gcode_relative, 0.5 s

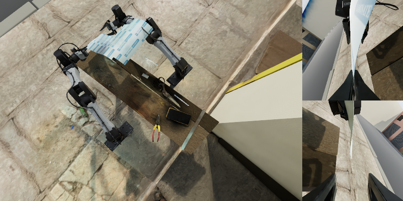R 615 -132 84, 24 96 -16, 80 -10 59, 45. L 595 34 117, 16 -97 -17, -73 0 -69, 3. Camera -110 132 1077, 12 -14 -98, -72 -69 1

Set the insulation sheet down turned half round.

T1 G91 G1 X-9.4 Y21.8 Z15.8 A2.2 B-0.1 C4.1 S45.5
T2 G91 G1 X0.0 Y0.0 Z0.0 A0.0 B0.0 C0.0 S0.0
